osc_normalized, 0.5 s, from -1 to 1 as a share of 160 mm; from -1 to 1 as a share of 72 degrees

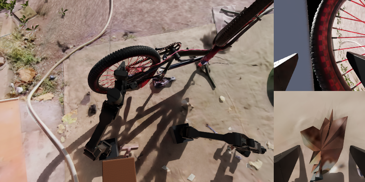R -182 -720 12, 0 0 -100, -79 -61 0, 86. L 375 68 648, 95 -32 6, 9 8 -99, 86. Camera 20 64 1237, 34 -6 -94, -19 -98 0

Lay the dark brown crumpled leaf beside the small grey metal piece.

[0.000, 0.011, 0.220, 0.001, -0.001, 0.000, -1.00, 0.000, 0.000, 0.000, 0.000, 0.000, 0.000, -0.99]
